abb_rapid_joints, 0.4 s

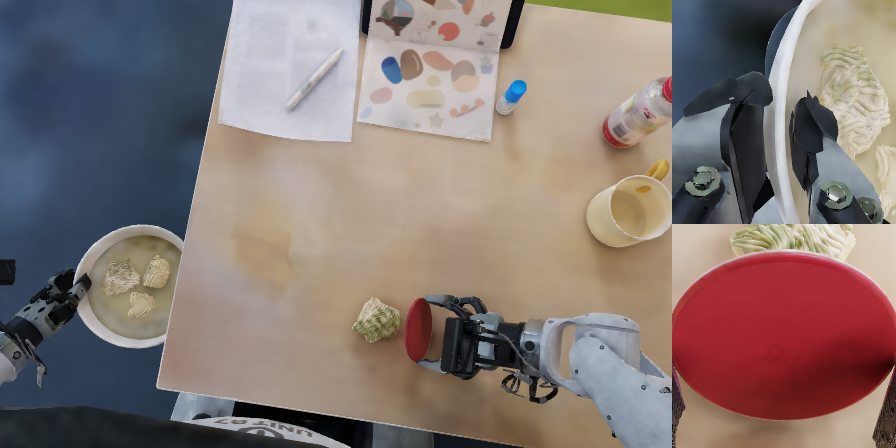R joints -82 -21 44 -101 -78 -42 -20, 228 -168 49, 2 86 -50, 100 -1 1, 87. L joints 120 -69 -105 -79 38 -36 -15, 230 392 -63, 75 -31 -59, 7 -84 54, 7. Camera 213 -41 920, 17 2 -98, 14 -99 0
T_ROB_R: MoveAbsJ [-81.7,-20.5,44.2,-101.1,-78.2,-42.1,-20.2], vmax, fine, tool0;
T_ROB_R: g_MoveTo 86.9;
T_ROB_L: MoveAbsJ [119.7,-69.4,-105.4,-79.1,38.2,-35.9,-15.2], vmax, fine, tool0;
T_ROB_L: g_MoveTo 7.4;

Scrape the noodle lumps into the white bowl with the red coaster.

T_ROB_R: MoveAbsJ [-81.5,-21.2,44.2,-101.3,-77.9,-42.1,-19.1], vmax, fine, tool0;
T_ROB_R: g_MoveTo 80.2;
T_ROB_L: MoveAbsJ [119.7,-69.1,-105.1,-79.2,38.0,-35.7,-15.0], vmax, fine, tool0;
T_ROB_L: g_MoveTo 0.0;
